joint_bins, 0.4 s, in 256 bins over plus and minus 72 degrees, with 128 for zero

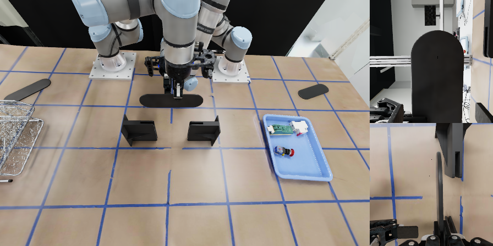R joints 119 -76 83 -98 -90 298, 461 27 277, -1 0 -100, 100 1 -1, 7. L joints -140 -128 -122 70 140 90, 426 -14 249, 100 1 -1, -1 1 -100, 88. Camera 818 20 709, -50 6 -87, 2 100 6

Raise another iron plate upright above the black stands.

126 134 127 123 128 127 0 160 179 97 72 91 111 255
